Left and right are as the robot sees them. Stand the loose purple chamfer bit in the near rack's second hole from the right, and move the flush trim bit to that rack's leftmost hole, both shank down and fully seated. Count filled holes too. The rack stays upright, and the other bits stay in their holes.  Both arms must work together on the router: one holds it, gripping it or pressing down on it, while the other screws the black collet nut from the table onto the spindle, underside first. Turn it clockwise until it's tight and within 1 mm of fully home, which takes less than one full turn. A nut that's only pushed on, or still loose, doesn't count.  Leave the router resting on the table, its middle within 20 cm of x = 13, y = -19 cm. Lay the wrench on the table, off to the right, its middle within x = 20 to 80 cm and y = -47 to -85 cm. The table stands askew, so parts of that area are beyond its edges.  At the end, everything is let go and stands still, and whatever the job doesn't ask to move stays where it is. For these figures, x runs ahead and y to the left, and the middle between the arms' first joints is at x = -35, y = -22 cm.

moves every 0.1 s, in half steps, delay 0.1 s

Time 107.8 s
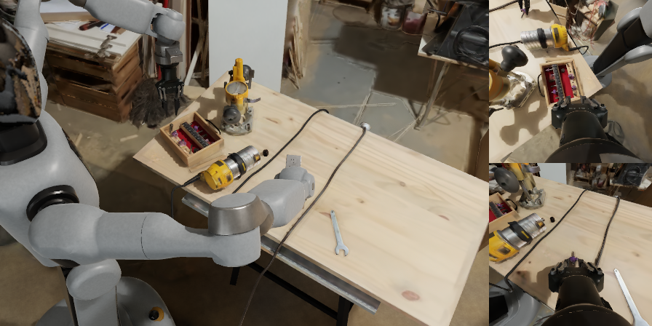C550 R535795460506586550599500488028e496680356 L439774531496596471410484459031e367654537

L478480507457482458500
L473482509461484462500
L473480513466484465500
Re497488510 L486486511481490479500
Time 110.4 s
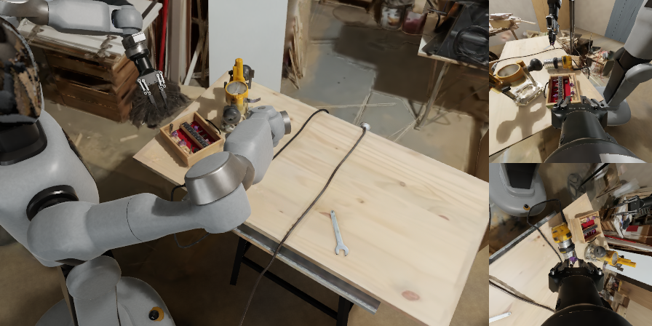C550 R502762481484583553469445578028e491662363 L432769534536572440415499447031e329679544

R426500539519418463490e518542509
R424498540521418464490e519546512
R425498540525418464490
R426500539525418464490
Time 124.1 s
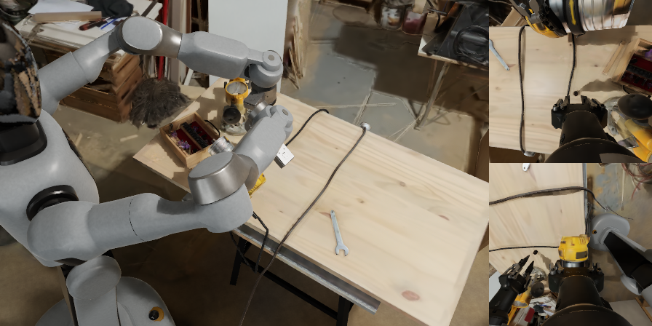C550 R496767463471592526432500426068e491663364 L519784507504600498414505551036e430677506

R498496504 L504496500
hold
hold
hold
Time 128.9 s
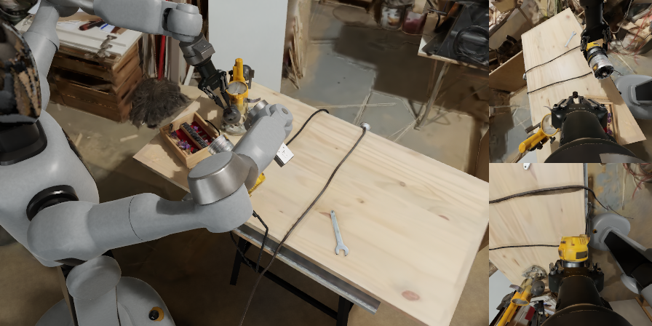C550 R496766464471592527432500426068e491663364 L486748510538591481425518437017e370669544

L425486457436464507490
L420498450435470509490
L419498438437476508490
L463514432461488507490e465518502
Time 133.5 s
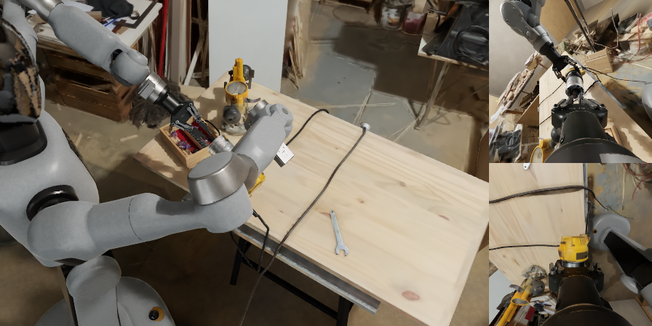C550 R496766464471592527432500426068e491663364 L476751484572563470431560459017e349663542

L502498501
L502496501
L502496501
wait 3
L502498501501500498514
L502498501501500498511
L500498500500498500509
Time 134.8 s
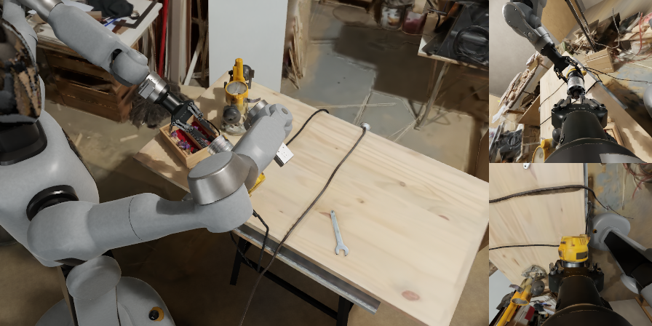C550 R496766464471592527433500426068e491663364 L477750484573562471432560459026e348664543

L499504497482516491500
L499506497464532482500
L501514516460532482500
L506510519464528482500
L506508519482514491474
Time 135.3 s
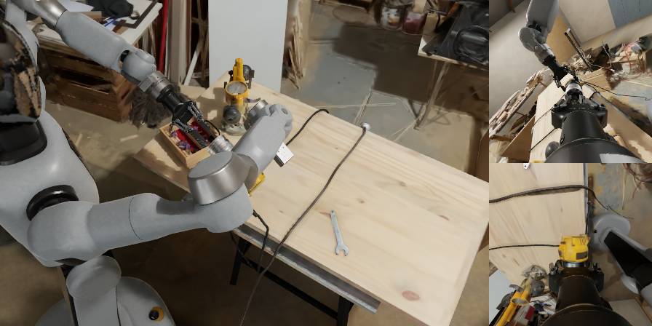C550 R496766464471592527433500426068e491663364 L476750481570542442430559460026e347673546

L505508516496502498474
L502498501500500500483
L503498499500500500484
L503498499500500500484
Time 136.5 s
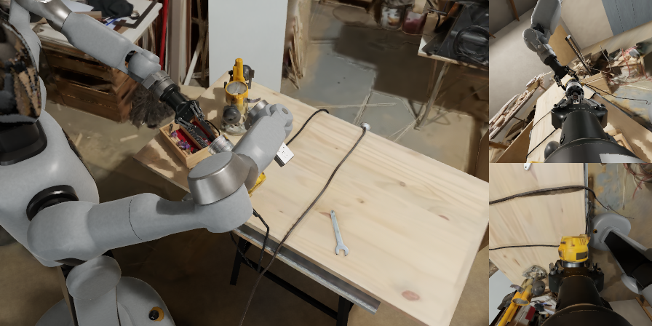C550 R497766464471592527432500427068e491663364 L477752483569543442430559459017e348674546

L498498495520486513490
L498498495512492506490
L498500495
L502502496
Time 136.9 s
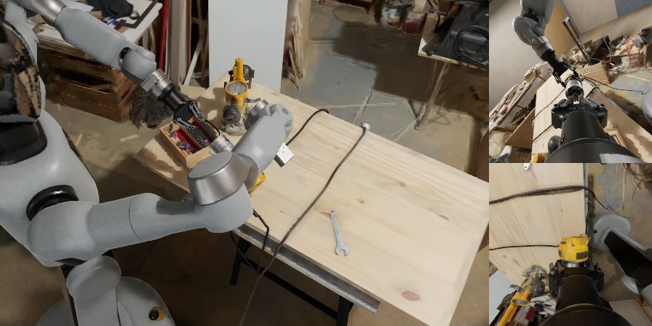C550 R496766464471592527432500426068e491663364 L477752483570553452429558460017e347669545

L504500497
L504500497
L504500497
L500500500
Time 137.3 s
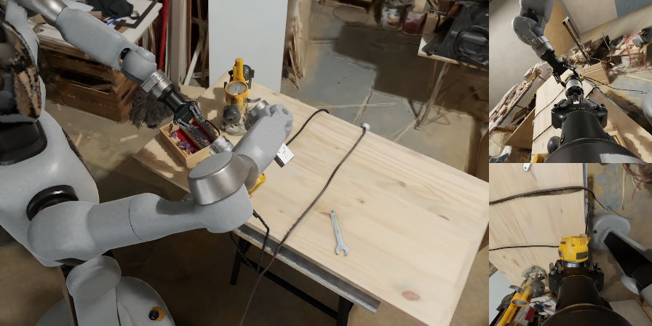C550 R497767464471592527432500426068e491663364 L478752483570553452429558461017e348669545

R498498504
R498498504
R498498504
R498498504
L500500500524514479490
L501502498547526457490
L499502497552528450490
R496500500 L497502496552528450490
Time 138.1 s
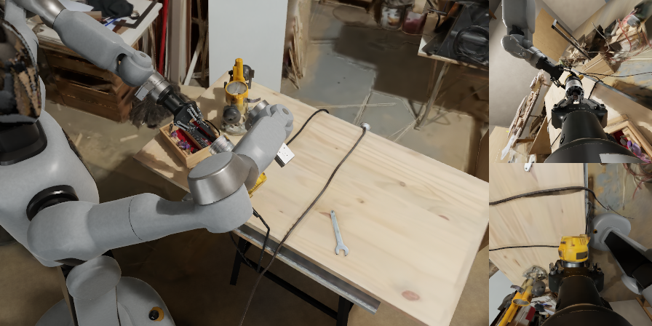C550 R497766464471592527432500427068e491663364 L478752483575549455440578485017e347670545

R496500500 L497504496552528450490e485532508
R496500500 L497504496552530450490e489534508
R496500500 L497504496552530450490
R496500500 L499504497552528450490
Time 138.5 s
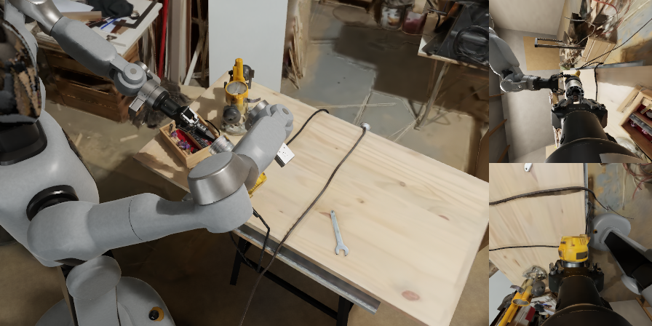C550 R497766464471592527432500426068e491663364 L478751482581537455475592531017e345675546

L500504500552528450490
L500504500552530450490
L501504503552530450490
L503504504555528450490e527510505
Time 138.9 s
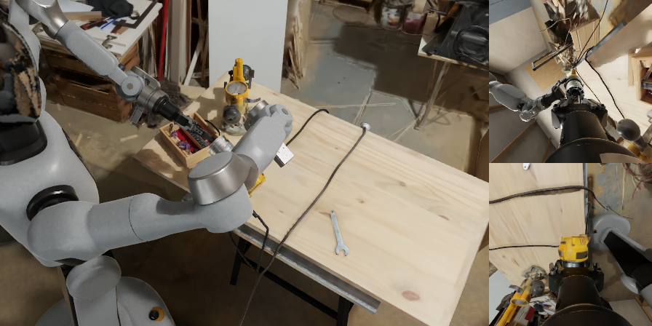C550 R496766464471592527432500426068e491663364 L477751482582525449518574565017e348676547

L503504504555528450490e525512504
L503504504552528450490
L504504505553530449490
L504502505555530450490
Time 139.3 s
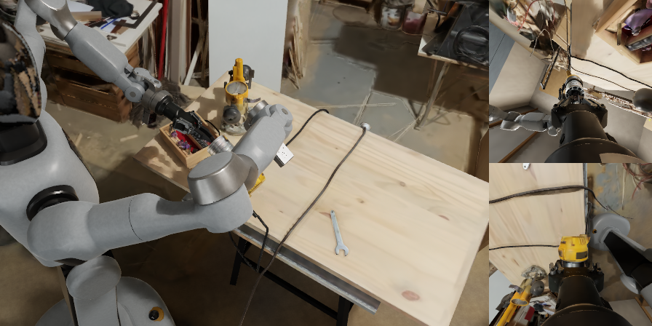C550 R496766464471592527433500426068e491663364 L477751481578517439554530578017e354678548

L504502505555528450490e505528507
L503502504555528450490e494538508
L503498504553528449490
L500500500500500500490
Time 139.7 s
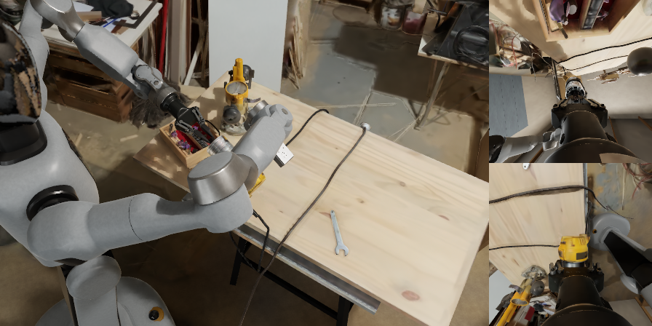C550 R496766464471592527432500426068e491663364 L477752481569517430572475565018e356681549

L500500500500500500482
L496502495513508488483
L503500499508504493483
hold
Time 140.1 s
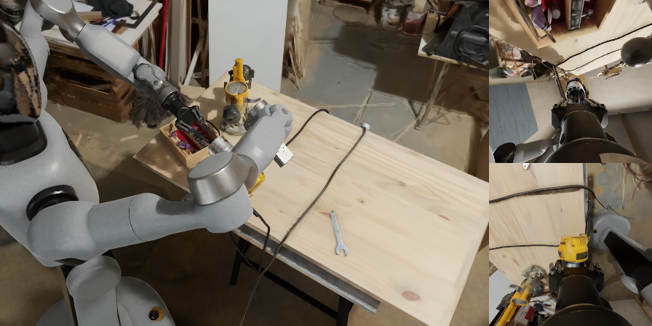C550 R496766464470592527433500426068e491663364 L477753481568518429573469561018e356682549

hold
hold
hold
L501498498505504494490
L501498498514508487490
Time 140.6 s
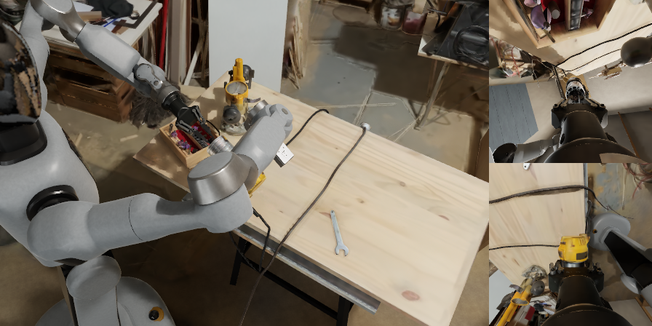C550 R496766464471592527432500426068e491663364 L477753482568518429572467561018e356683549

L501498498514508485490e487526504
L501498498514508487490e481532506
L501496498506504492490
hold
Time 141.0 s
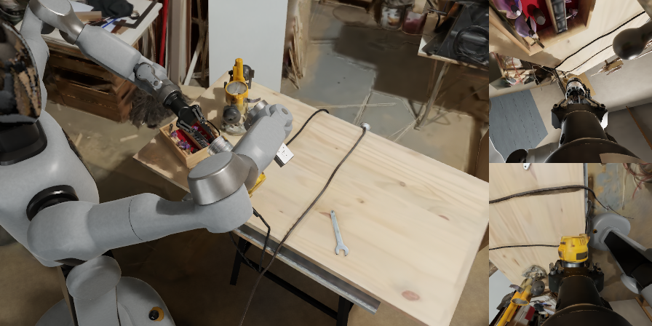C550 R496766464471592527432500426068e491663364 L477753482566519427572456554019e354686549

hold
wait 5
L499498497500500500514
L499498497500500500512
L500500500500500500510
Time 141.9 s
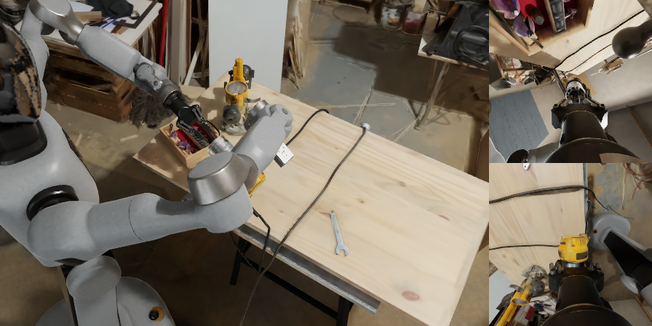C550 R496766464471592527432500426068e491663364 L477752481566518427572455553023e354687549

L500506504
L500506504
L499506502
L499504502
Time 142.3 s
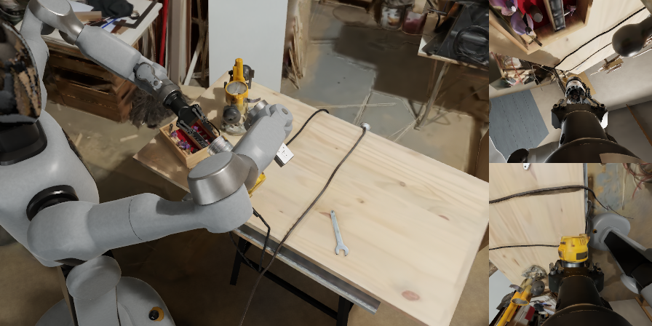C550 R496766464471592527432500426068e491663364 L477752481566518427572455553029e353687549

L478492520
L457480541
R483504520500510500490 L439464561
R466508541500518500490 L428456566e378544480
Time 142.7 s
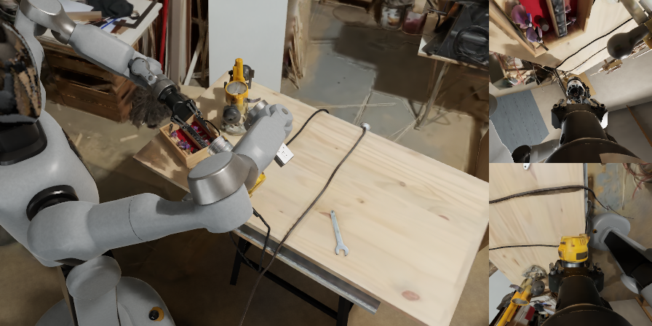C550 R496767464471592528431500428068e491663364 L471750487565519427572455553029e344688548

R460506543501538503490 L428454571e380554472
R467506533501556503490 L430454570
R478508520500562500490 L445460559
R476508521500562500490 L453466552
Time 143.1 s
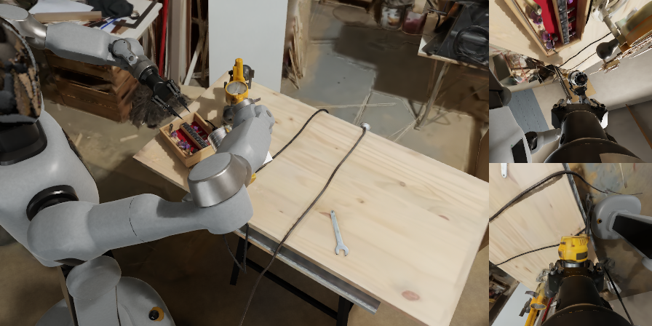C550 R492768472482592535411500455068e492663363 L456742500565519427572456553029e323696543

R475510523502560501490e504508502 L476480528
R478510525502560501490e500496518 L495490513
R487516520495560502490
R492516520493560505490
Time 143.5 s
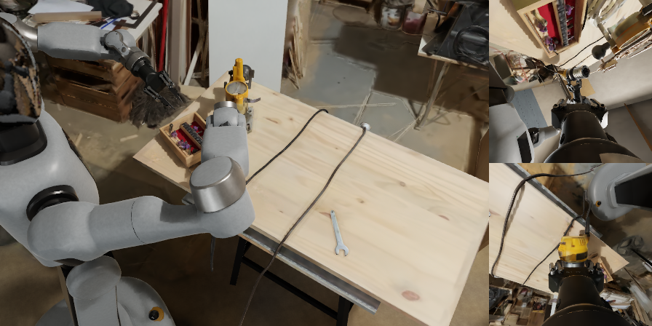C550 R489771476499592539400499502068e492665365 L451739505566519427572455553029e316700540

R493516526487558512490
R499516524481556515490e475462597
R509516527482556518490e475470593
R522514523483556516490
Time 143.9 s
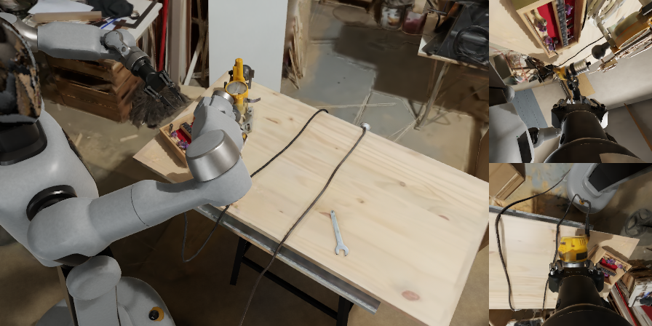C550 R486776479502596526411490544068e490662379 L451739505566519427572455553029e316700540

R522522523484554523490
R513530522484550532490
R515550514488530523490e525576531
R519566512493512510490e531592514
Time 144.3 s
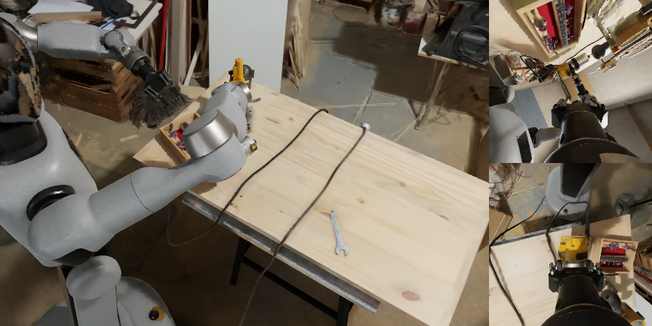C550 R488781482492599514435484574068e489665391 L451739505566519427572455553029e316700540

R504560506499504506490
R494542508
R498516508
R500504504e506518496
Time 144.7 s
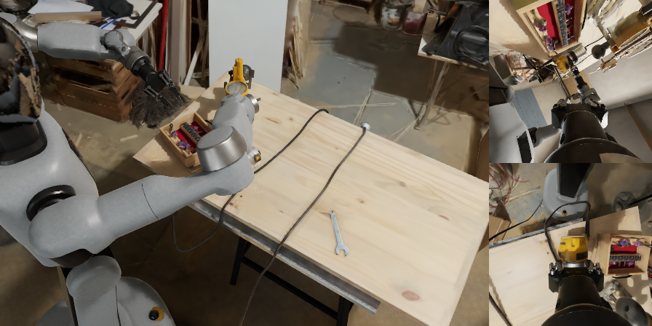C550 R489791482489599513438483577068e493676393 L451739505566519427572455553029e316700540

R500502504e505516496
hold
hold
hold
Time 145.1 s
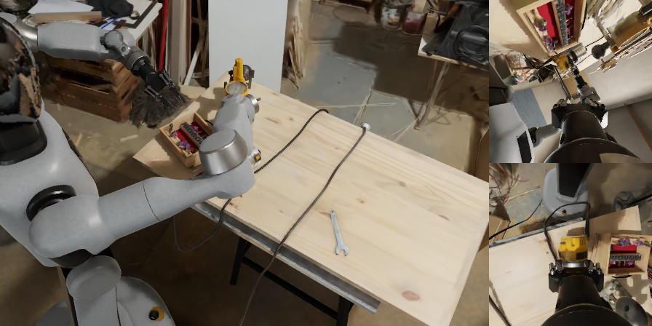C550 R489792483489599513438483577068e493678392 L451739505566519427572455553029e316700540

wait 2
R500500500500500500526
R500500500500500500526
R498500499500500500524
R500508491497500501509
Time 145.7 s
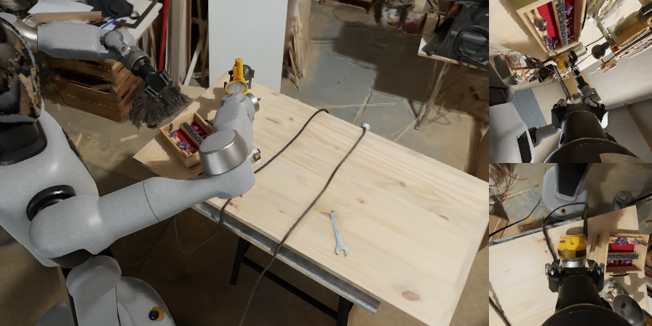C550 R489791484489598514438482576089e493678392 L451739505566519427572455553029e316700540

R500508491
R499506493
R500502496
hold
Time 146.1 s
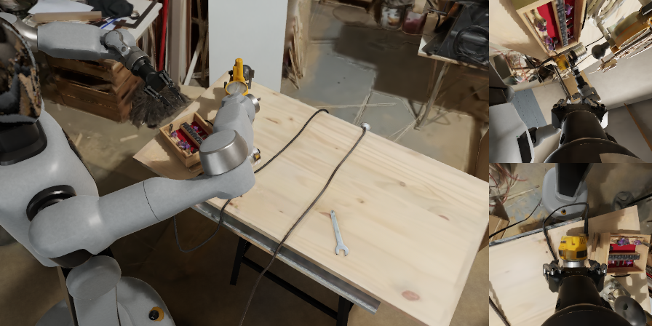C550 R489791483489598513438483577094e493678392 L451739505566519427572455553029e316700540

R503474495
R506446492
R513412493
R513398491e503474459
R513402493e505486460
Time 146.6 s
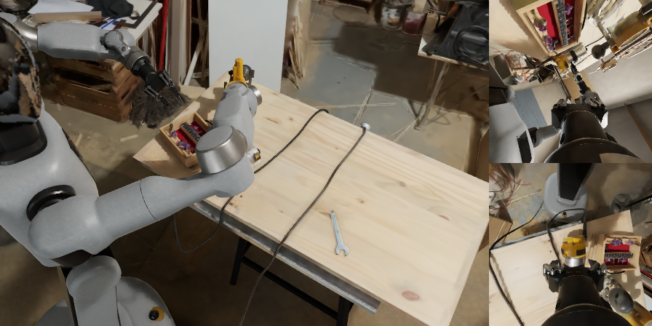C550 R490780481489599512438484577094e492673389 L451739505566519427572455553029e316700540

R506416496
R502454501
R504482502
hold
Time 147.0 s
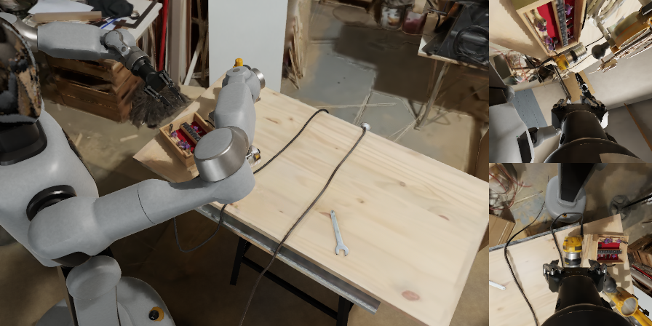C550 R492767480489598513438483577094e493669384 L451739505566519427572455553029e316700540

hold
hold
hold
hold
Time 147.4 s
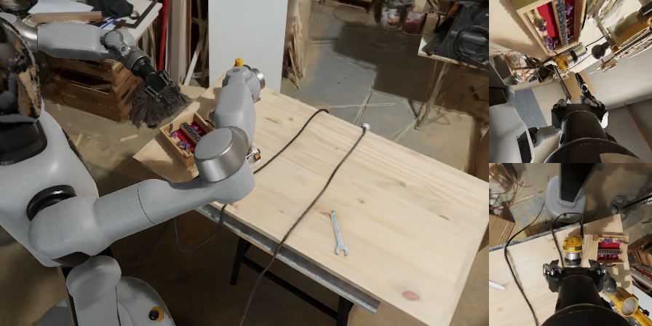C550 R492767480489598513438483577094e493669384 L451739505566519427572455553029e316700540

hold
hold
hold
hold
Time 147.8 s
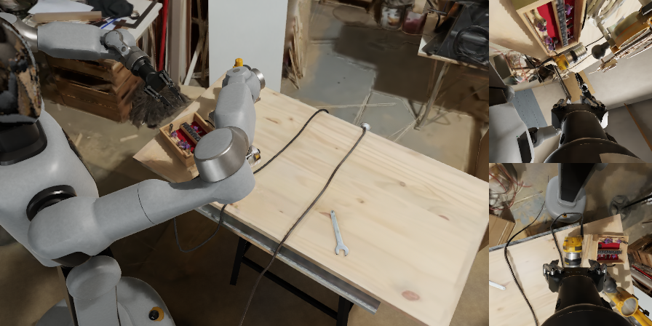C550 R492767479489598513438483577094e493669384 L451739505566519427572455553029e316700540

hold
hold
hold
hold
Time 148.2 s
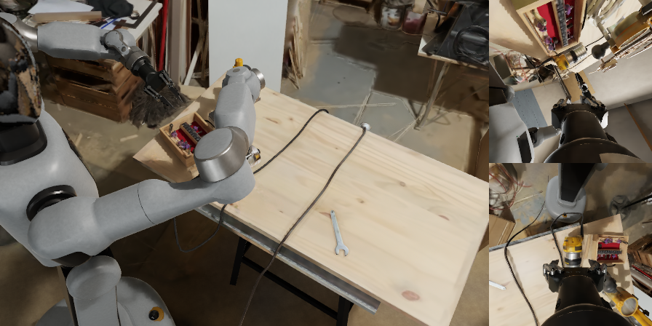C550 R492767479489598513438483577094e493669384 L451739505566519427572455553029e316700540

done
